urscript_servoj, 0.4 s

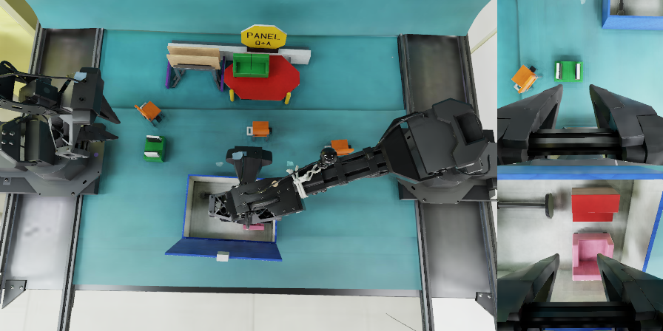R joints 15 32 -15 0 74 108, -133 5 80, 1 -2 -100, -4 -100 2, 38. L joints 8 -53 47 -5 65 8, 12 269 230, -1 -49 -87, -100 1 1, 27. Camera -205 1 869, 22 0 -97, 2 -100 0
servoj([0.2613, 0.5629, -0.2560, -0.0034, 1.2878, 1.8827]) # right
rq_move(110) # right
servoj([0.1359, -0.9174, 0.8271, -0.0849, 1.1313, 0.1422]) # left
rq_move(154) # left

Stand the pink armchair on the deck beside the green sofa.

servoj([0.2719, 0.5544, -0.2770, -0.0099, 1.2987, 1.8991]) # right
rq_move(113) # right
servoj([0.1323, -0.9026, 0.8236, -0.0764, 1.1273, 0.1338]) # left
rq_move(152) # left
